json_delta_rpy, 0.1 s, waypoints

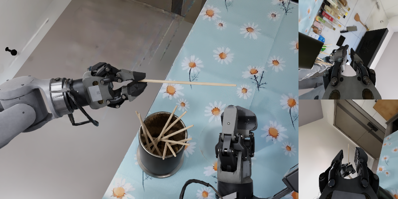R 466 -55 306, 83 39 39, 53 -36 -77, 35. L 488 133 235, 59 -81 10, 47 43 77, 4. Camera 229 -10 757, 39 19 -90, 43 -90 0

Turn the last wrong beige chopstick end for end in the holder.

{"right": {"position": {"x": 14.9, "y": 13.1, "z": 6.6}, "rotation": {"roll": -0.3, "pitch": -0.4, "yaw": 0.3}, "grip": 0.30}, "left": {"position": {"x": 0.6, "y": 0.2, "z": 0.4}, "rotation": {"roll": -0.1, "pitch": 0.2, "yaw": 0.0}, "grip": 0.00}}
